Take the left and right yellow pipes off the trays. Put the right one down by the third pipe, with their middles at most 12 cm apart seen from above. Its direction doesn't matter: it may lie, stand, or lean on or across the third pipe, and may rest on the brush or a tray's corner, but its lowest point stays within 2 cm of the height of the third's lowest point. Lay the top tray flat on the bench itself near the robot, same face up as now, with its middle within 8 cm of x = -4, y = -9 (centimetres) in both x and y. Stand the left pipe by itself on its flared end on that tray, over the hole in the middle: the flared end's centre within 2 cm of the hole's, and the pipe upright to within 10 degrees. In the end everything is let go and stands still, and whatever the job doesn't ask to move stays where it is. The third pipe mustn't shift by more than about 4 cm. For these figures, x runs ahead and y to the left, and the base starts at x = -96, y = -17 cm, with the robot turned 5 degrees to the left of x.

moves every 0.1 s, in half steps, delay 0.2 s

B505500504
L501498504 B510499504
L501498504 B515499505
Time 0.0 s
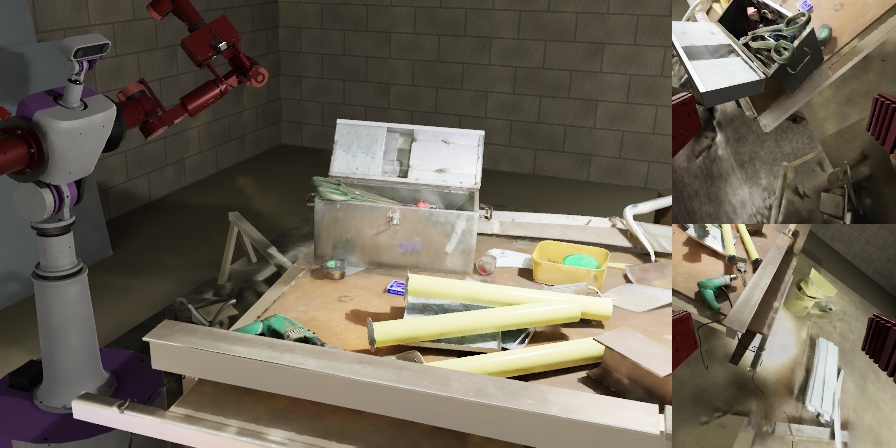C520 R323587638579552468491458410092e229609606 L423599835561575476427541445092e420602905 E500529

B518499505
B520498505
B520498505
B520497505
B520497505
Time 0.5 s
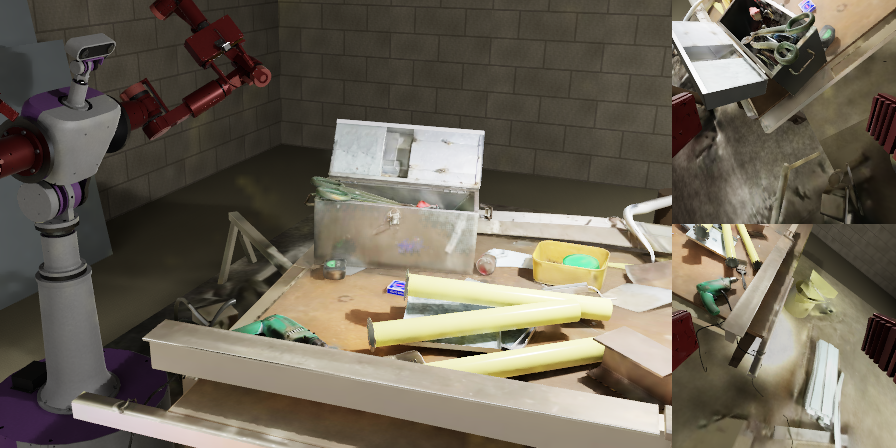C520 R329587637579552469492458410092e235609604 L427599835561575476428541444092e423602904 E500529

B520497505
B520497505
B520498505
B520498505
B520498505
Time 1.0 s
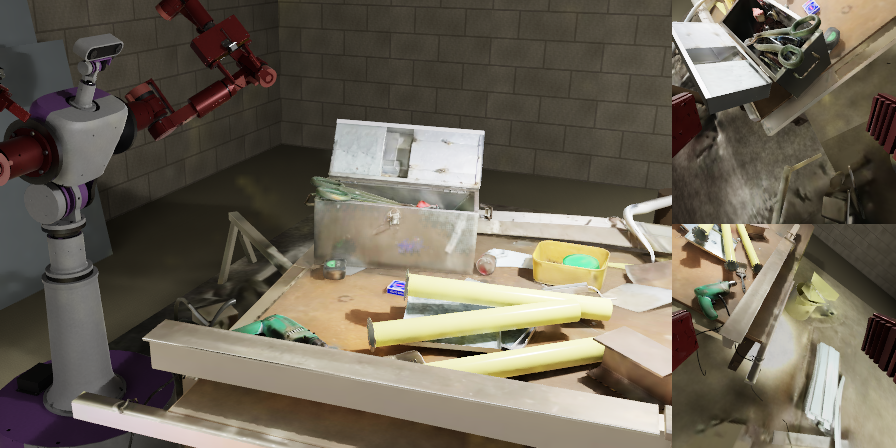C520 R336587635580552470493458409092e242609601 L432599834562575477428541443092e427602903 E500529

B520497505
B519497505
B519497505
B519497505
B520497505
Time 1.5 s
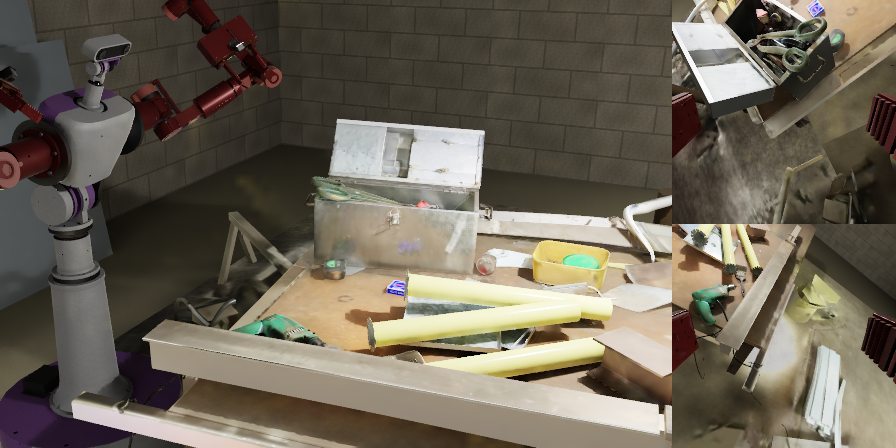C520 R343587632580552471494458409092e250609597 L437599832562575478429541443092e431602902 E500529

B520498505
B520498505
B520498505
B520497505
B520497505
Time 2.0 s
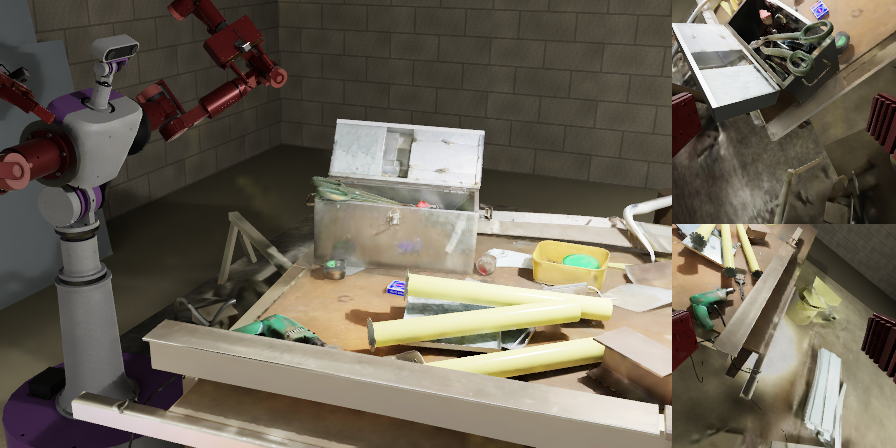C520 R351587630580552472495458409092e258609594 L442599831562575478430541442092e435602901 E500529

B520497505
B520497505
B520497505
B520498505
B520498505
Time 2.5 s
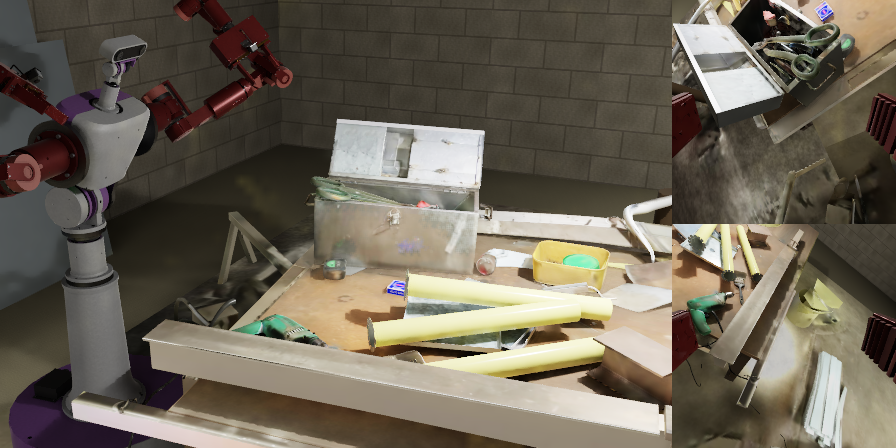C520 R358587628581552473496458409092e266609591 L447599830562575479430541441092e440602899 E500529

B520498505
B520497505
B520497505
B520497505
B520497505
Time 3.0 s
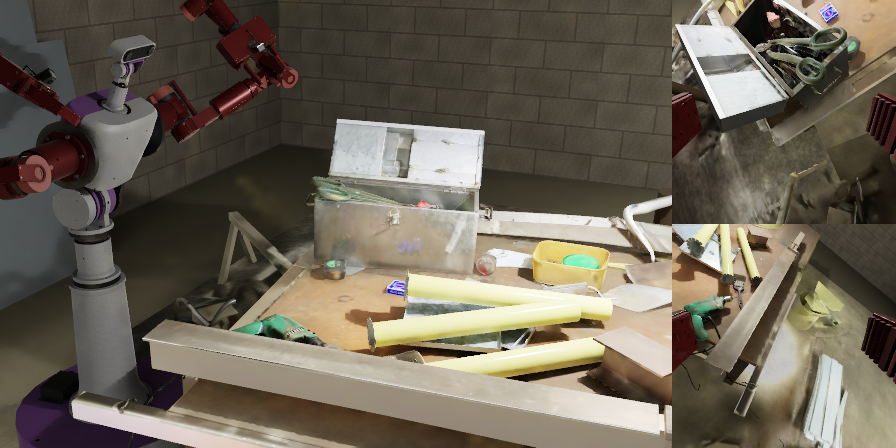C520 R366587626581552473497458409092e274609588 L452599829563575480431541440092e444602898 E500529

B519498506
B519498505
B519498505
B520498505
B520497505
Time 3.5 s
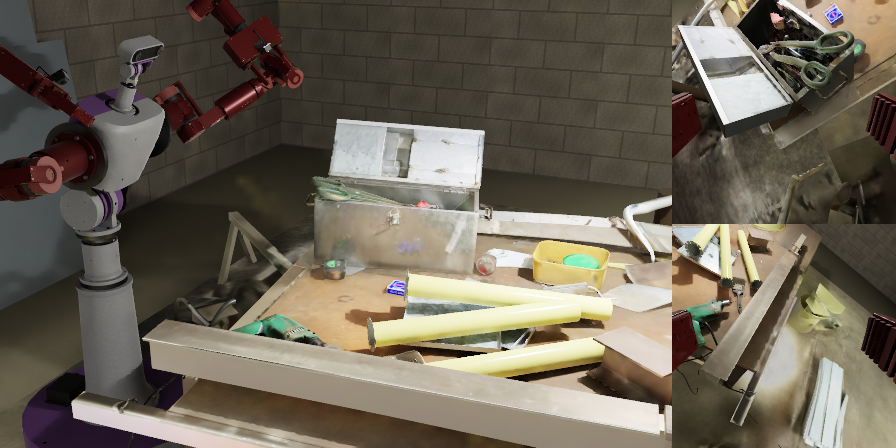C520 R373587624581552474498458409092e282609585 L457599828563575481432541439092e448602897 E500529

B520497505
B520497505
B520498505
B520498505
B520498505
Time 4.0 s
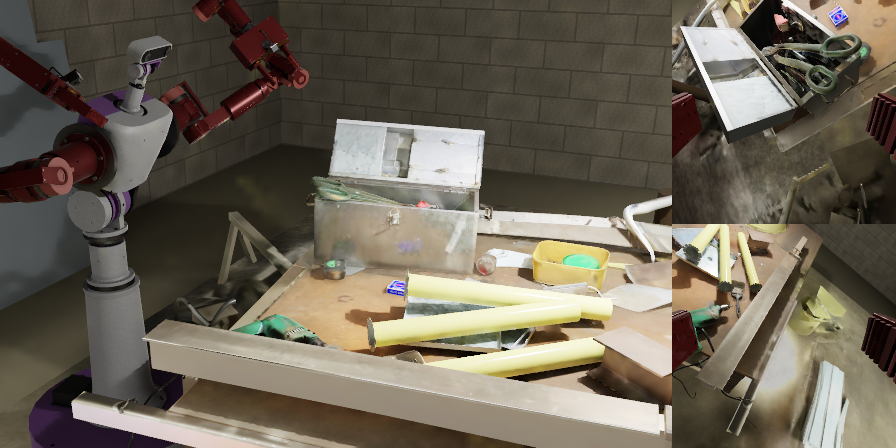C520 R381587622582552475499458409092e290609582 L463599827563575481433541439092e453602896 E500529

B520498505
B520498506
B520498505
B520498505
B520498505
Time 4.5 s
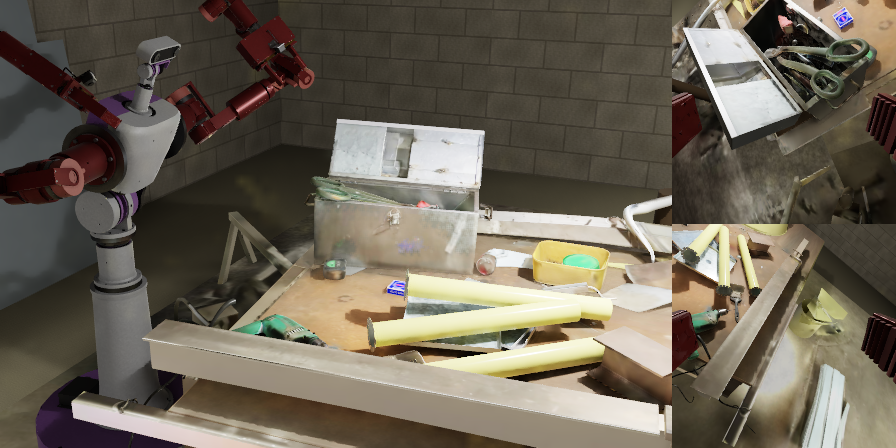C520 R388587620582552476501458409092e298609579 L468599827563575482433541438092e457602895 E500529

B520498505
B520498505
B520498505
B519498505
B519498505
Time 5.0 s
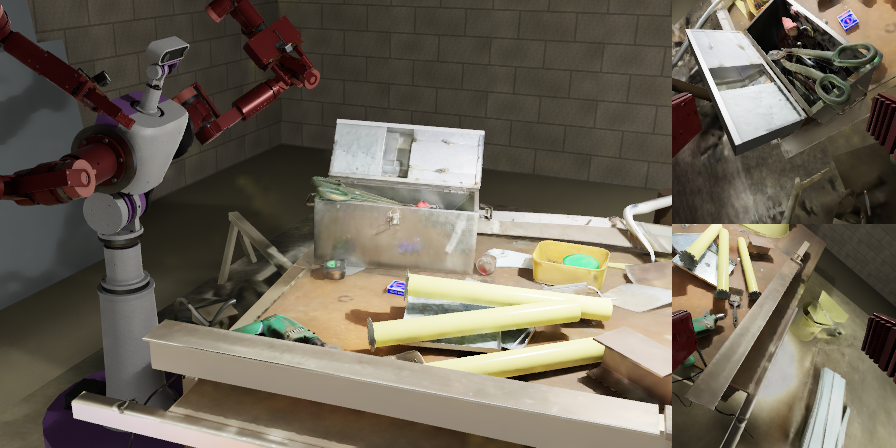C520 R396587618582552477502458409092e306609576 L473599826563575483434541437092e461602894 E500529

B519498506
B520499505
B520499505
B520499505
B520499505
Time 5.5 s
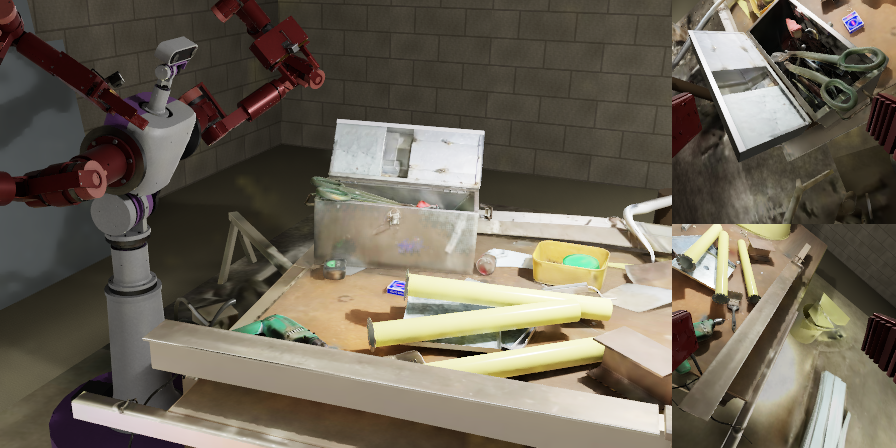C520 R403587617582552478503458409092e314609573 L478599825564575484435541436092e466602893 E500529

B520499505
B520499505
B520499505
B520499505
B520499505
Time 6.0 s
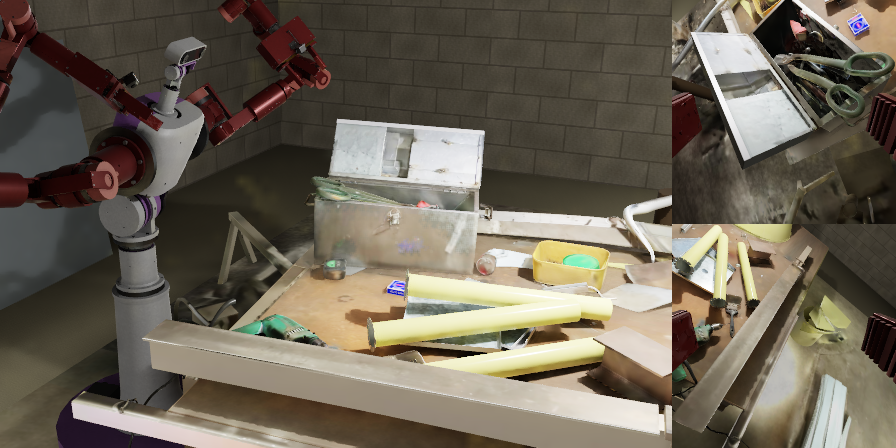C520 R411587615583552479504458409092e322609571 L483599824564575484436541436092e470602892 E500529

B520499505
B520499505
B520499505
B520499505
B520499505
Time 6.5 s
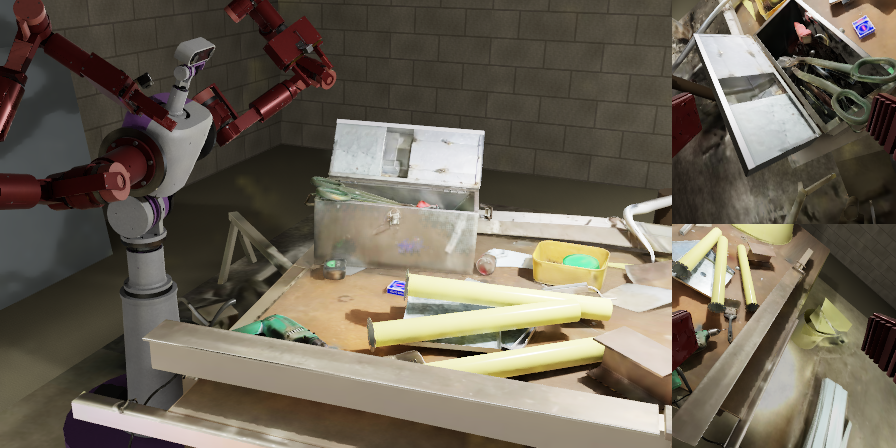C520 R419587614583552480505458409092e330609568 L488599823564575485436541435092e474602892 E500529

B520499505
B520500506
B520500505
B520500505
B520499505
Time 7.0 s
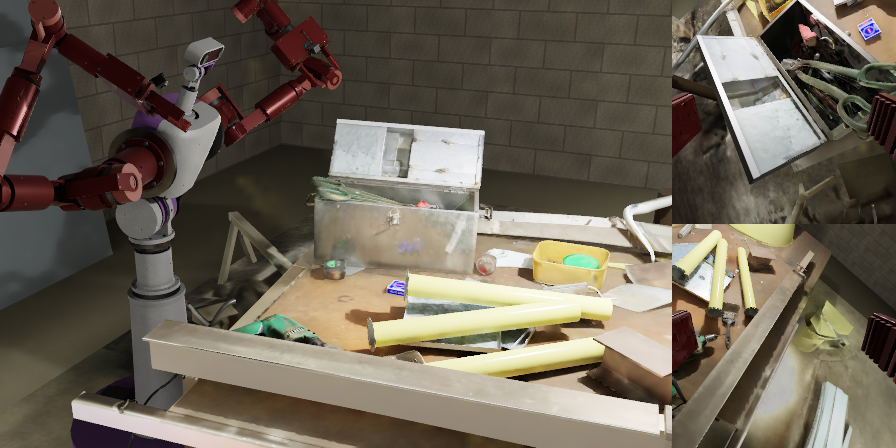C520 R426587612583552481506458409092e338609566 L493599823564575486437541434092e479602891 E500529

B520499505
B520499505
B520499505
B520499506
B520499505
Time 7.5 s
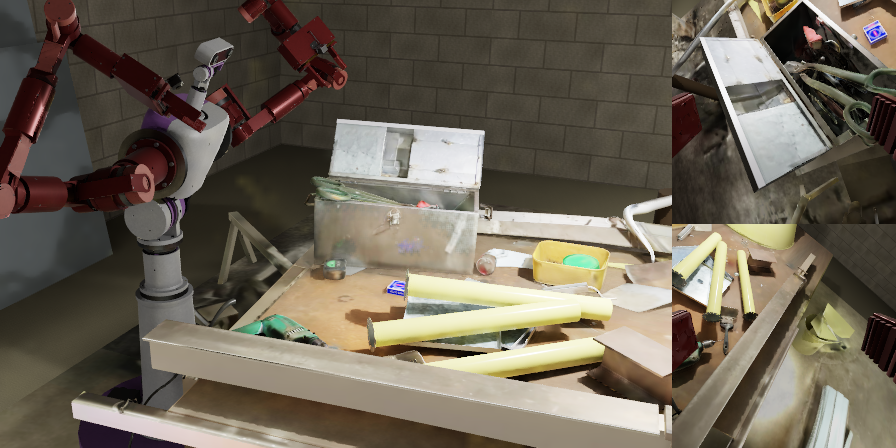C520 R434587611583552482507458409092e346609564 L498599823564575487438541433092e483602890 E500529

B520499505
B520499505
B520499505
B520499505
B520499505
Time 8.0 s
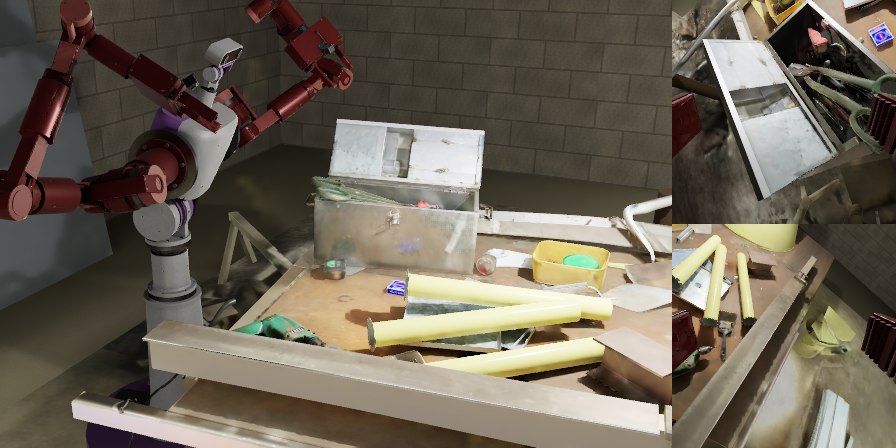C520 R442587610583552483508458409092e355609561 L504599822564575487439541433092e487602890 E500529

B520499505
B520499505
B520499505
B520499505
B520499505
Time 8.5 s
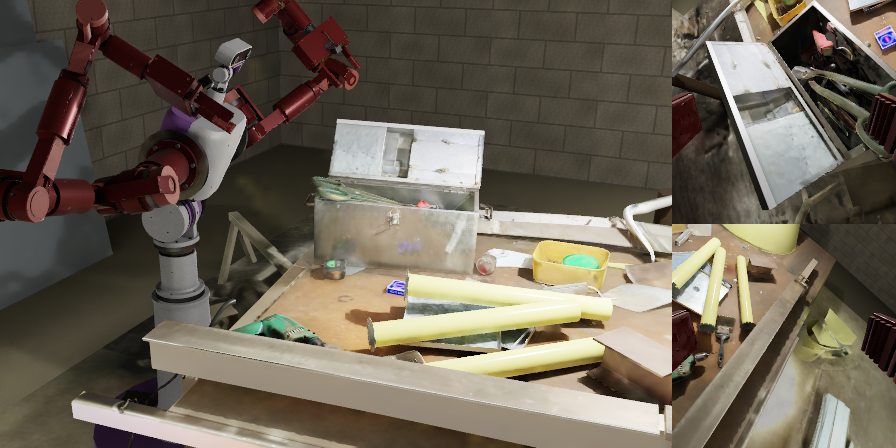C520 R449587609584552484509458410092e363609559 L509599822565575488439541432092e492602889 E500529

B520499505
B520499505
B520500506
B520500505
B520499505
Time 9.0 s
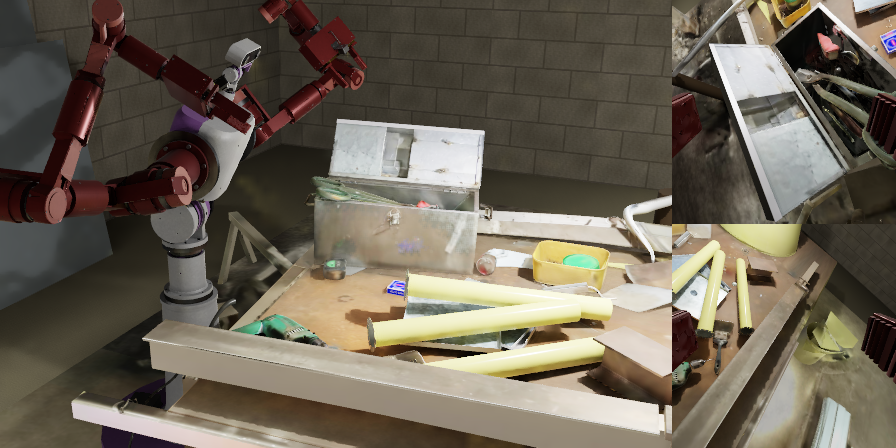C520 R457587608584552485510458410092e371609557 L514599821565575489440541431092e496602889 E500529

B520499505
B520499505
B520499505
B520499505
B520499505
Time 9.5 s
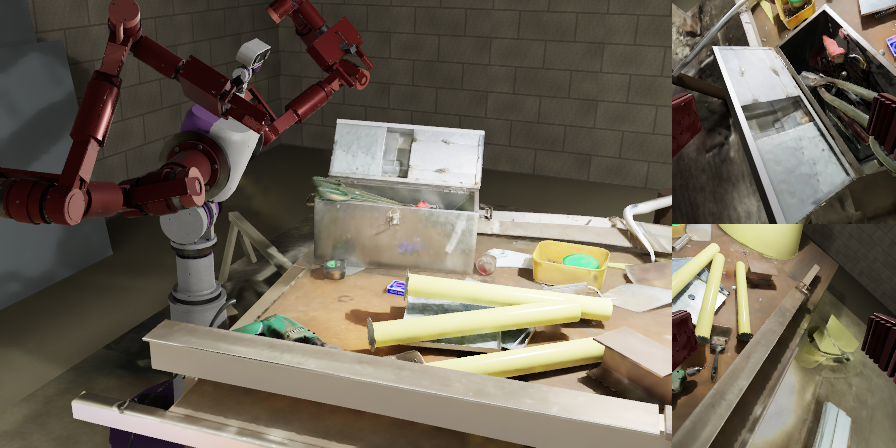C520 R465587607584552486511458410092e379609555 L519599821565575490441541430092e501602888 E500529

B520499505
B520499505
B520499505
B520499505
B520499505
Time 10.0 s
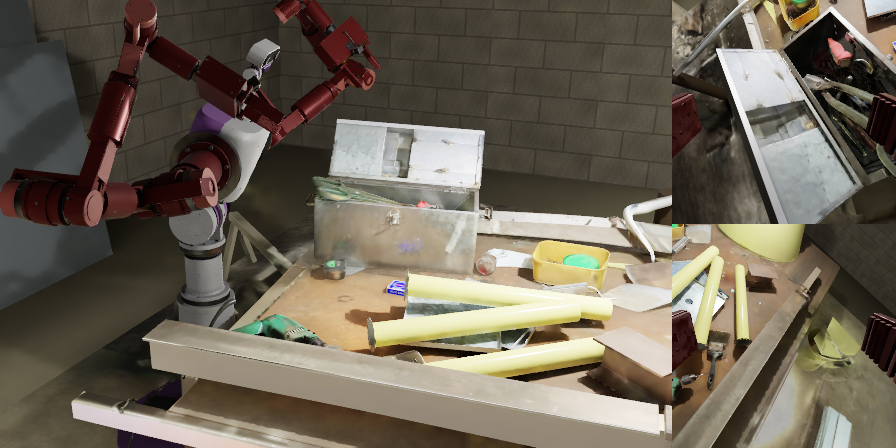C520 R472587606584552487512458410092e388609554 L524599821565575490442541430092e505602888 E500529

B520499505
B515500504
B511500503
B506500501
hold
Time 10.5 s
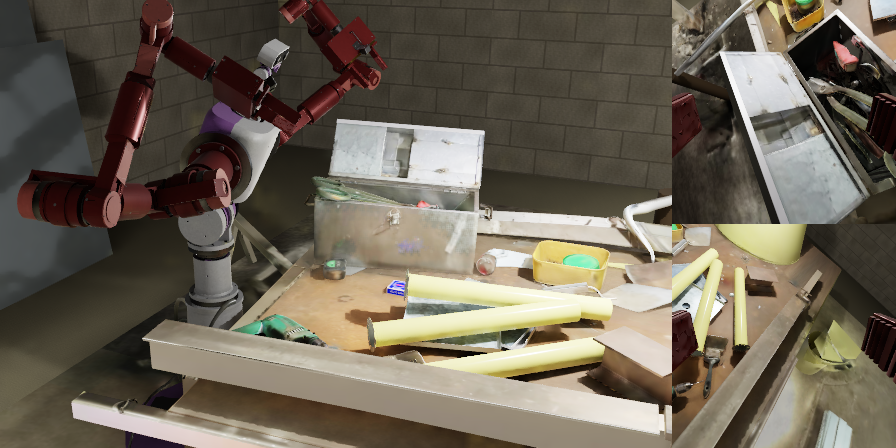C520 R480587606584552488513458410092e395609552 L529599821565575491443541429092e509602888 E500529

hold
hold
hold
E438599
E438599
E477553
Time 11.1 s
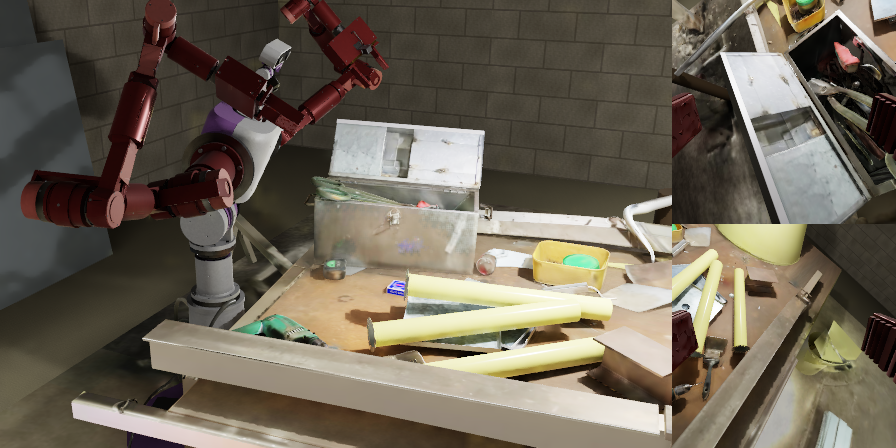C520 R481587606584552488513458410092e397609552 L530599821565575491443541429092e510602887 E499531

E498511
hold
hold
R504498501501500502500e501494502
R519498506503500508500e504474505
R539500514506500517500e511450513
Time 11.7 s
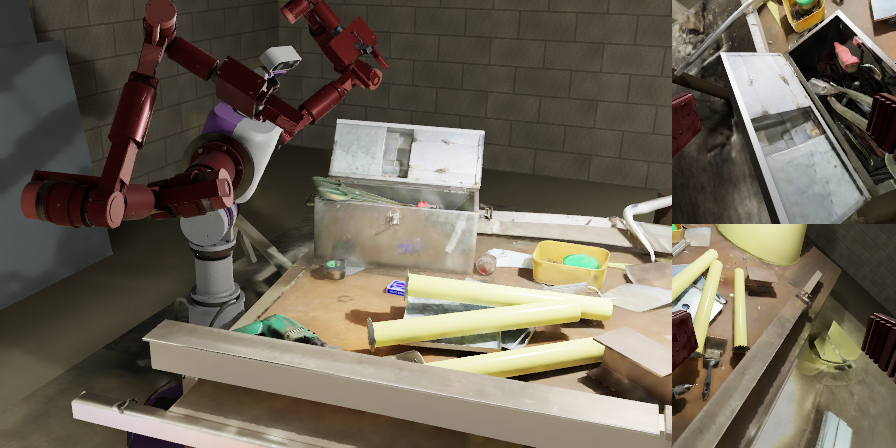C520 R481587606584553488513459410092e397608552 L530599821565575491443541429092e510602887 E488549

R562504519507500525500e522426520
R585512526508500529500e537410527
R607522535510502535500e559398535
R628538540511504538500e587390544
R643558546512504540500e611398553
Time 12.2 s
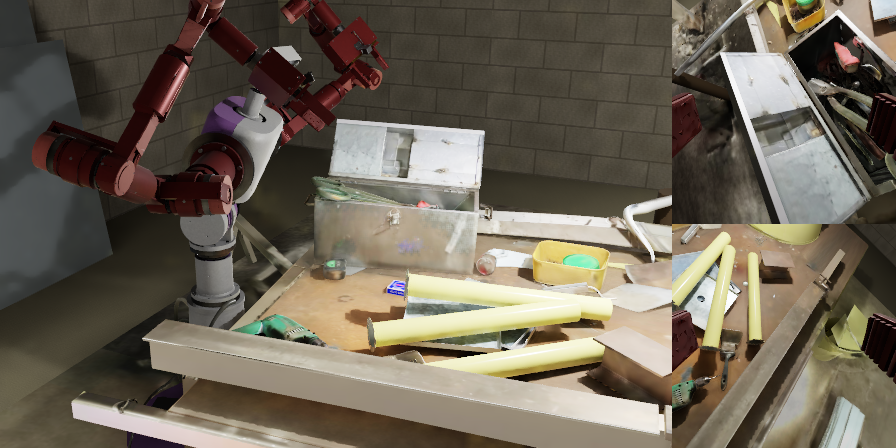C520 R497588610572569492521468408092e404592557 L530599821565575491443541429092e510602887 E488549

R658584553510504541500e638410562
R663612560507506540500e661430569
R661638567507508540500e675456577
R649658571507506538500e681484581
R634672576505504532500e674512581
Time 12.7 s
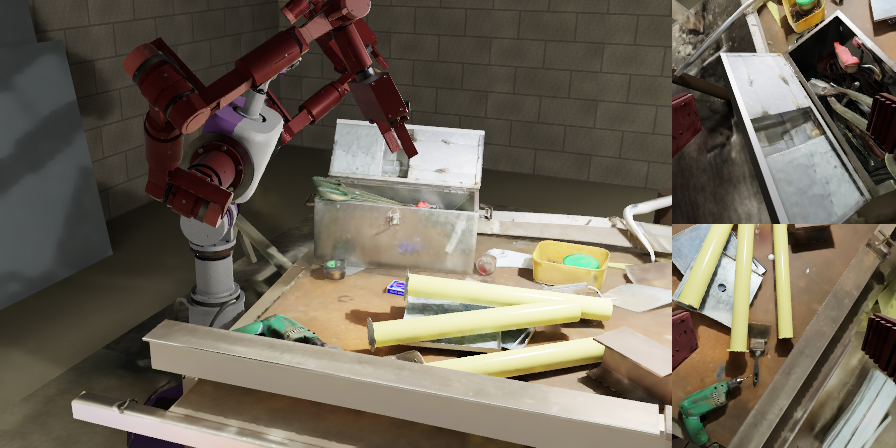C520 R537609624542591498524487404092e437570572 L530599821565575491443541429092e510602887 E488549

R612680578503504528500e662534582
R588678577502504525500e644548579
R567662570501502521500e620556573
R546636560501502516500e592556559
R527604548502500512500e564544545
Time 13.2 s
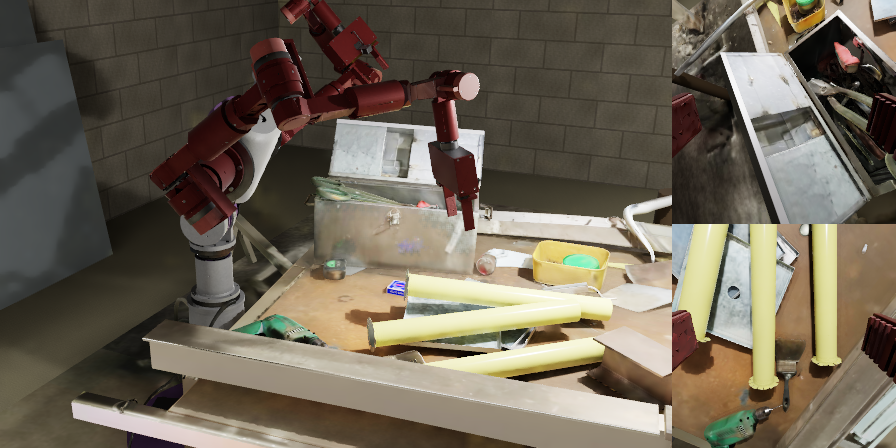C520 R568653644517599501522497402092e478574593 L530599821565575491443541429092e510602887 E488549

R512562528502500506500e534528526
R504522511e514510510
hold
hold
hold
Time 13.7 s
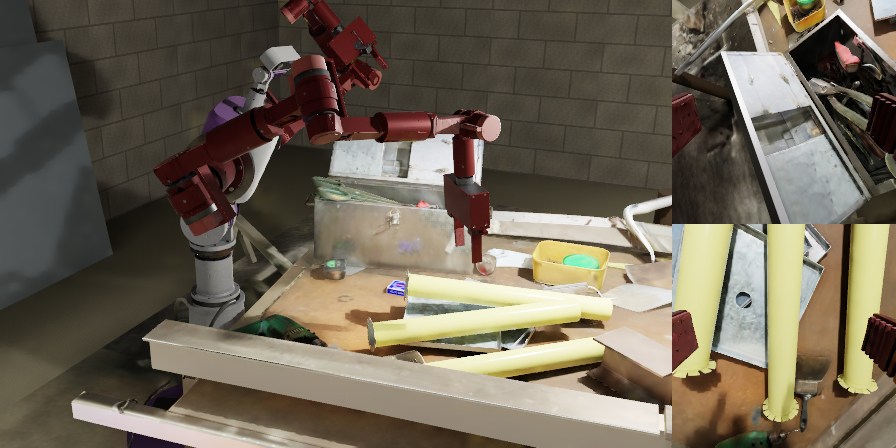C520 R574672653510599502522500402092e492583602 L530599821565575491443541429092e509602888 E488549

hold
R506544500499500503500e516520503
R519640500499502504500e543564509
R517710500499504504500e558596510
R503676501e545582508
R494582502e520538504
R498514501
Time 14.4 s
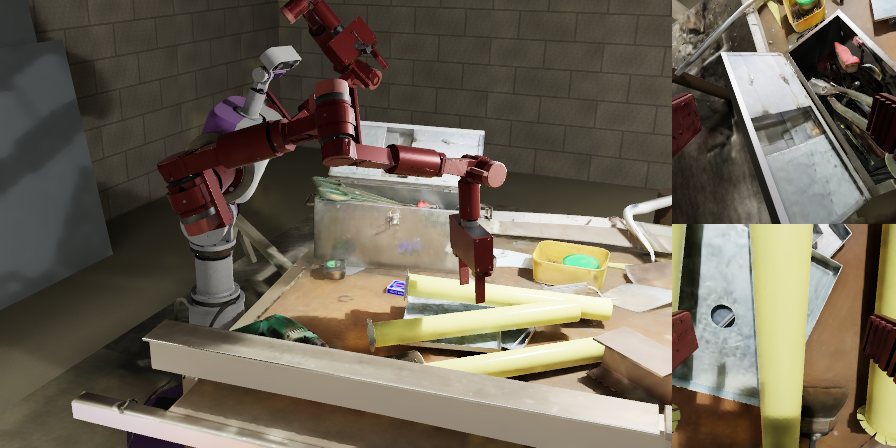C520 R577701652508600502520500402092e499594603 L530599821565575491443541429092e510602888 E488549

hold
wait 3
R503526501e508516504
R506576500e520542508
R506584498e520548510
R500542500e510526505
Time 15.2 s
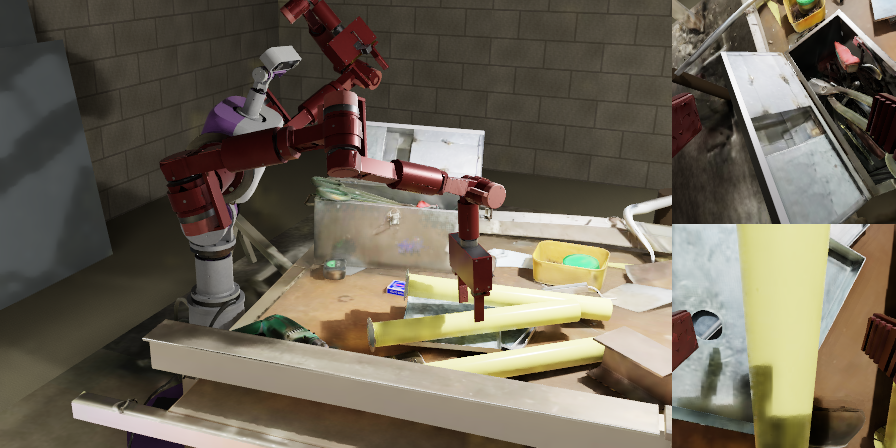C520 R577711653508600502520500402092e502600603 L530599821565575491443541429092e510602888 E488549

R498508501
hold
hold
hold
R500502500501500502460
R500502500500500500460
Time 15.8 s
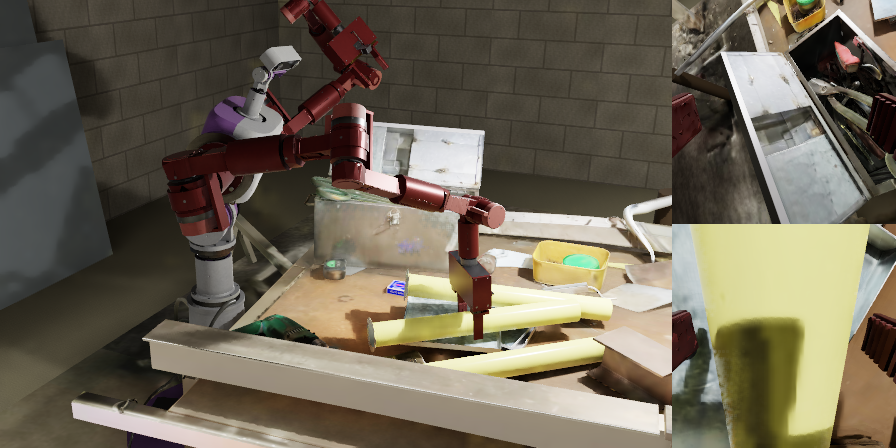C520 R577719653508600502520500402092e504605604 L530599821565575491443541429092e510602888 E488549

R503500501500500500460
R501498502500500500460
R500500500500500500460
R500500500500500500460
hold
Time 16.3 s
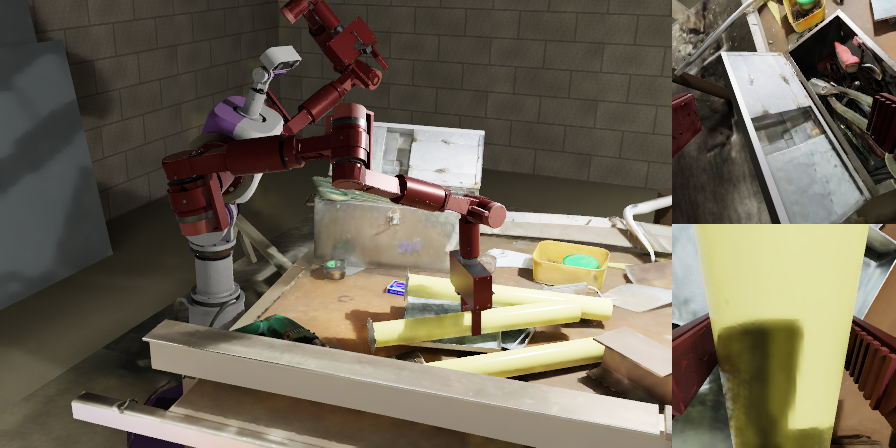C520 R578719653507600502519500402059e504605604 L530599821565575491443541429092e509602888 E488549

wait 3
R512478492503502497490e492488488
R539418472512506485490e467460459
R565340448523510469490e431428422
R577272427534514457490e395412396
R567228418538514449490e367416389
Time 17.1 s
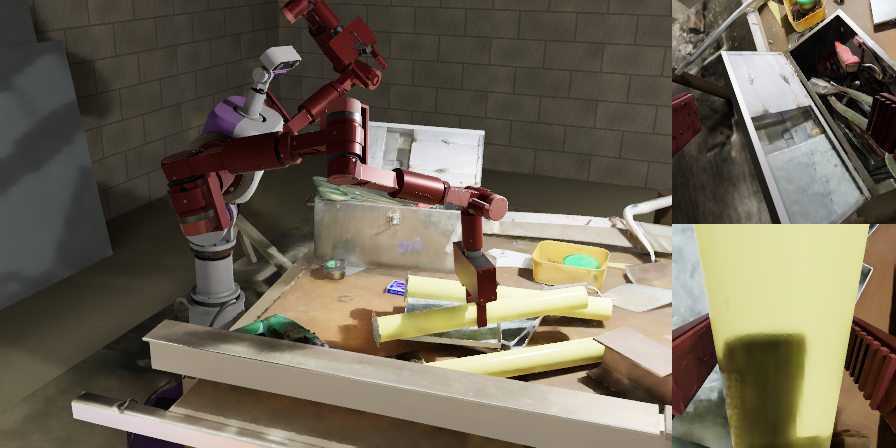C520 R583708650515599508518505402059e498600599 L530599821565575491443541429092e509602888 E488549

R544210418538512443490e352432394
R517222420536510445490e354456406
R496274438529508456490e381478431
R490360459518506473490e424492458
R494444481506502487490e469498483
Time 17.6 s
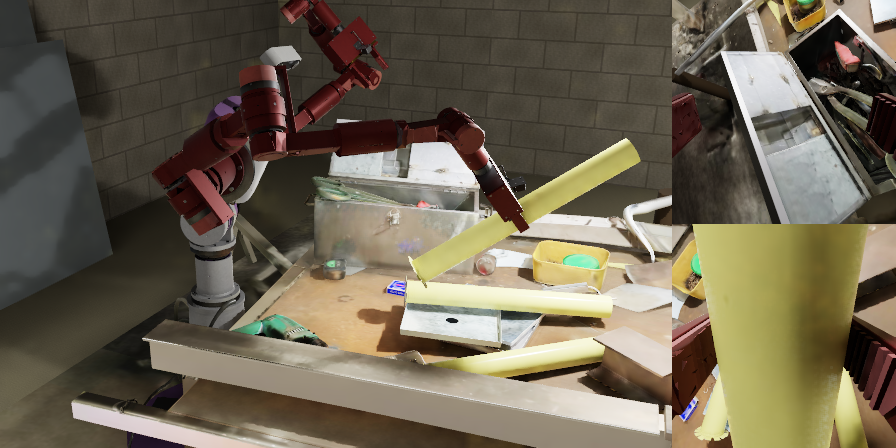C520 R595638630559574534516530406059e467583574 L530599821565575491443541429092e510602888 E488549

R499488496
hold
hold
hold
R504502499e502500499
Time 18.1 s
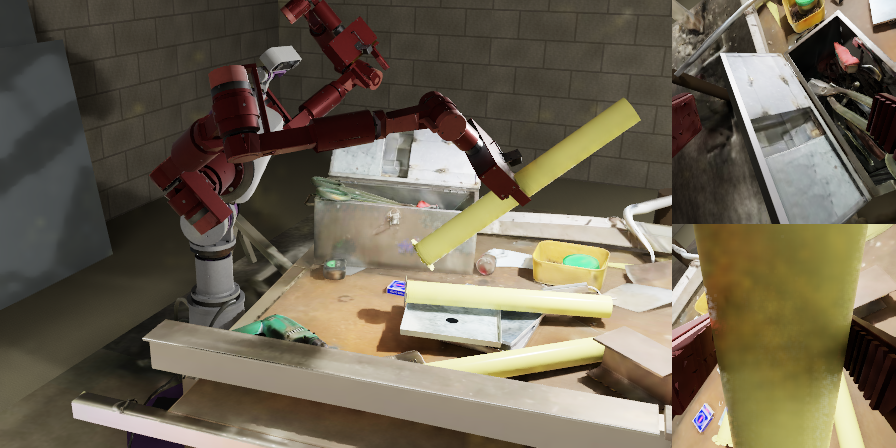C520 R593627625566566536517534407059e458583568 L530599821565575491443541429092e510602887 E488549

R514510491499502496490e503506497
R529522479499506492490e506516494
R540534469497508486490e509524489
R546542463498508482490e510532486
R551550457497508480490e511540483
R551554453495508479490e513544483
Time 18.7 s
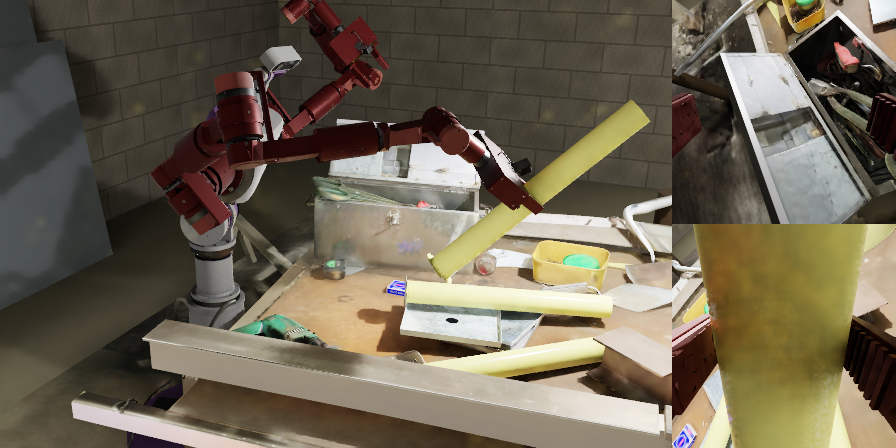C520 R601631621573561532516531406059e459586567 L530599821565575491443541429092e510602887 E488549

R548558449493508475490e511548482
R542560450495506472490e507552478
R534562452494506470490e505554479
R524560458492504471490e504554480
R509556465492502471490e499554479
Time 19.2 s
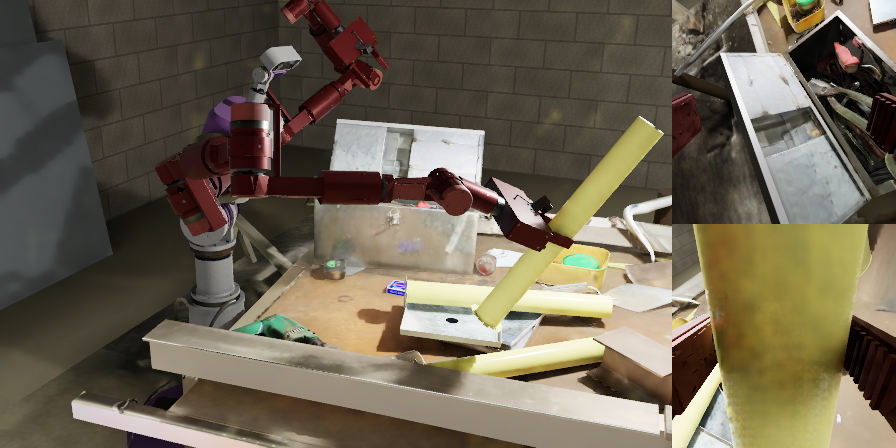C520 R614645608587542524516523404059e461599562 L530599821565575491443541429092e510602887 E488549

R498552471494500470490e495554480
R488548477490496470490e492554482
R476546485490496472490e490548484
R468542494495496474490e488544485
R464536500497494478490e487540487
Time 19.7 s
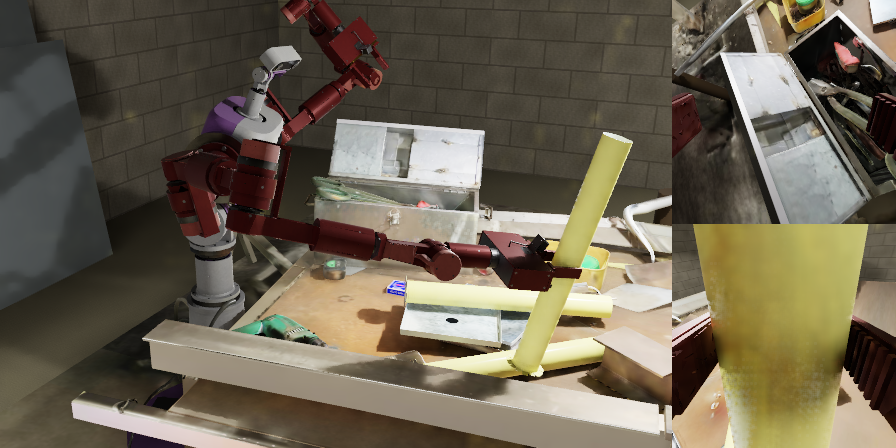C520 R615658600596516522521510403059e461612557 L530599821565575491443541429092e510602887 E488549

R461530503497492480490e488532489
R461524505498492482490e489526491
R466520505497494486490e491522493
R474514505499496490490e492516494
R487506505498498494490e497510497
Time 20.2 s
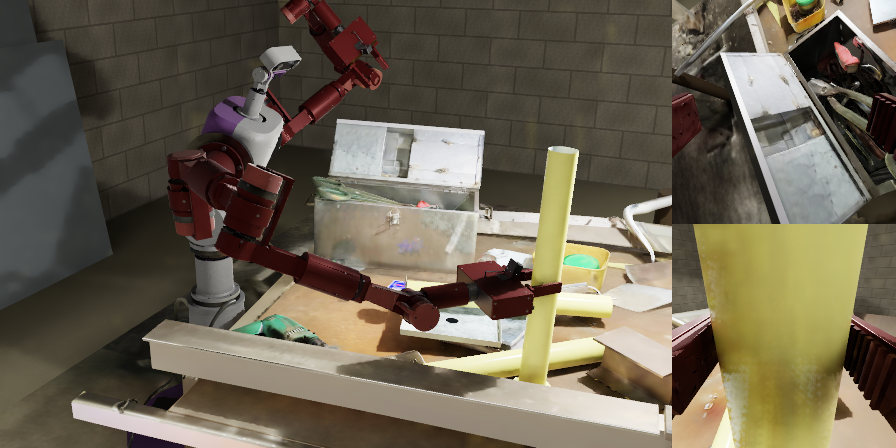C520 R605665600596497528528502404059e458621554 L530599821565575491443541429092e510602887 E488549

R494504502e499504498
hold
hold
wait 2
R501504502500500500507
R501510502
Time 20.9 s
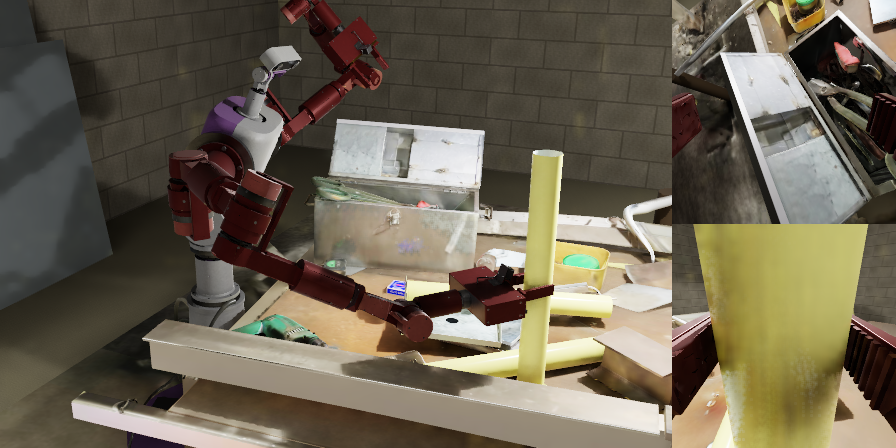C520 R603666600595494529529500404059e456623553 L530599821565575491443541429092e510602887 E488549

R500512500
R501510502
R502508499
R500508500
R500506500
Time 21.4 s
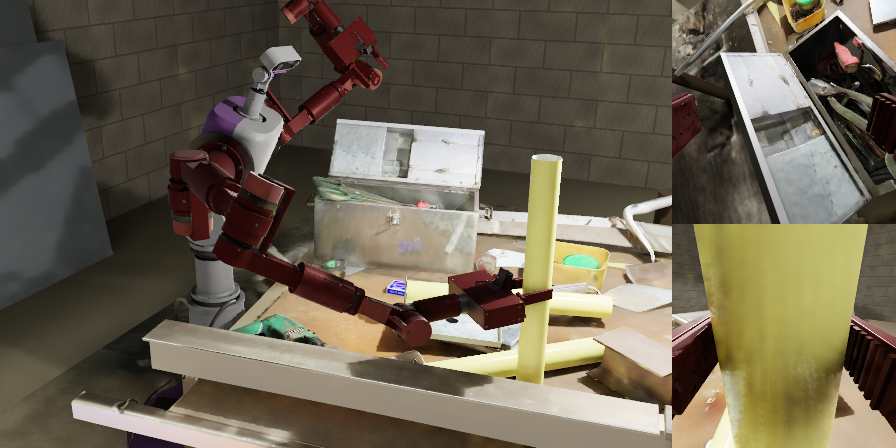C520 R602669600595494529529500404059e457624553 L530599821565575491443541429092e510602887 E488549

R500506500
R501506502
R500506500
R500506500
R501504502
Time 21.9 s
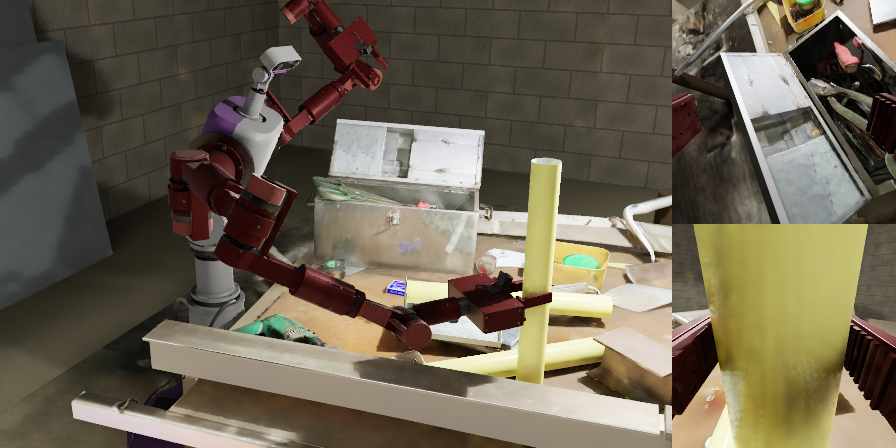C520 R602670600595494529529500404059e457625553 L530599821565575491443541429092e510602887 E488549

R501504502
R502504499
R502504499
R500506500
R500506500
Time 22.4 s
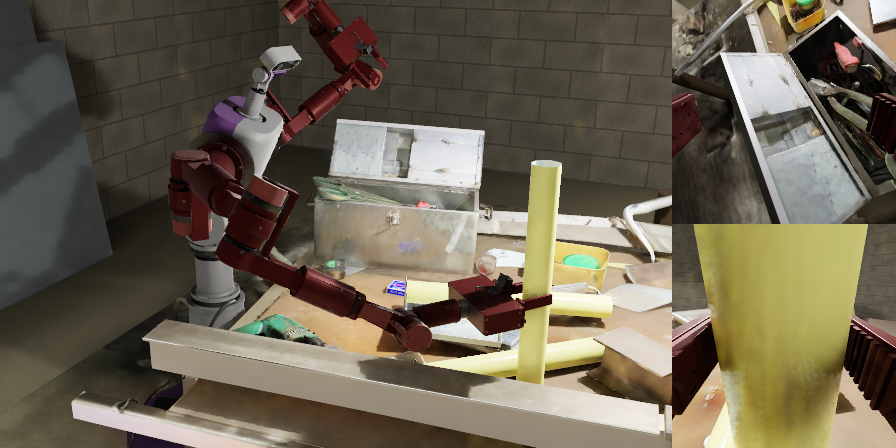C520 R602671600595494529529500404059e458625553 L530599821565575491443541429092e510602887 E488549

R501506502
R501504502
hold
hold
hold
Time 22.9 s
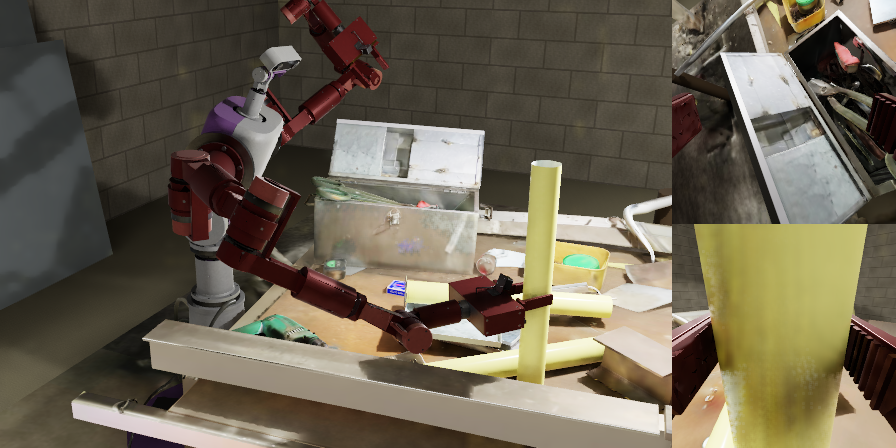C520 R603671600595493529529500404059e458626554 L530599821565575491443541429092e510602887 E488549

hold
hold
R500502500500500500533
R500502500500500500533
R500500500500500500514
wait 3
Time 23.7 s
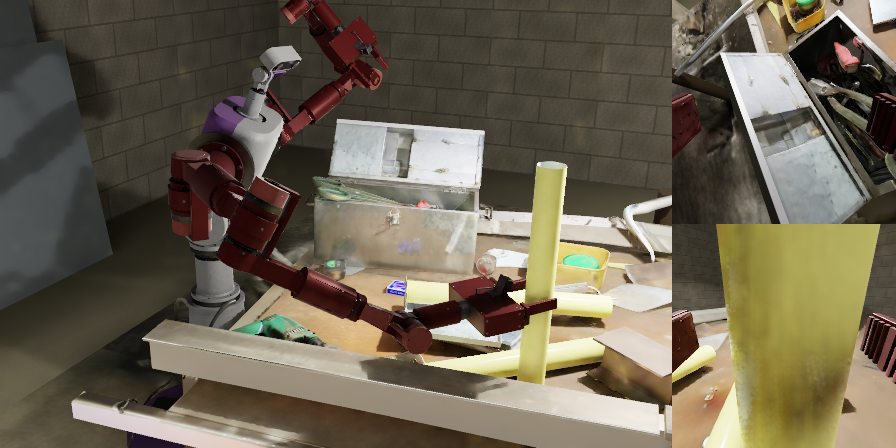C520 R603672600595493529529500404091e458626554 L530599821565575491443541429092e510602887 E488549

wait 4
R500498500503500501500e500498500
R497494497506502506500e493490498
R494486494512504511500e485480494
R490482495518506515500e478474493
R484482495522508520500e470468491
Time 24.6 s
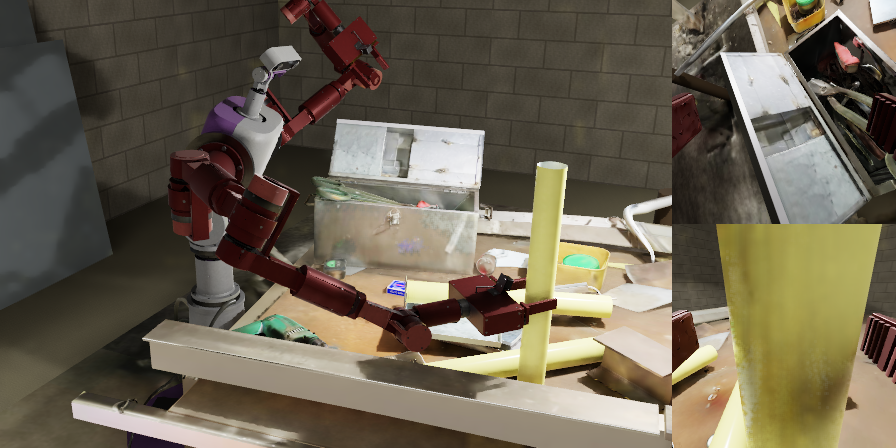C520 R602671600596496528528504404091e457624553 L530599821565575491443541429092e510602887 E488549

R474482498528508526500e463462490
R461486509533506529500e454460490
R450488520535504533500e450462490
R437496532538502536500e444466490
R426498549540498537500e442470491
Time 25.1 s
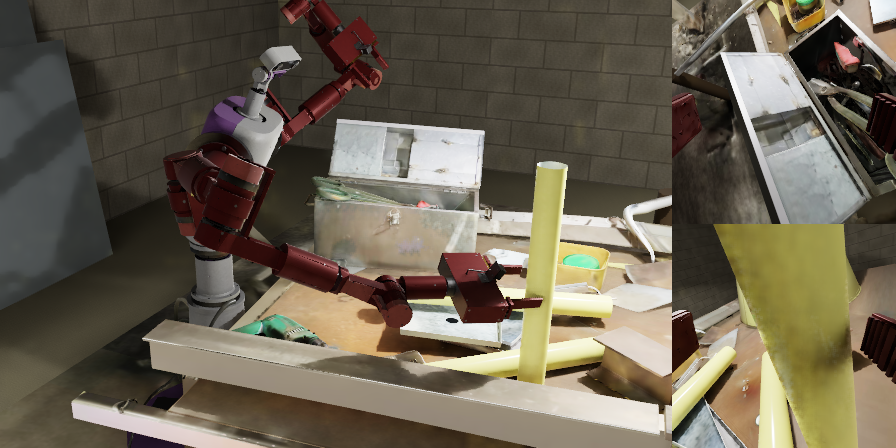C520 R595668601596512524518534408091e448615551 L530599821565575491443541429092e510602887 E488549

R417496565542494536500e440474493
R408492576541492534500e439480494
R402492585539490533500e441486495
R401488587538488531500e446492496
R405486586535486528500e450498496
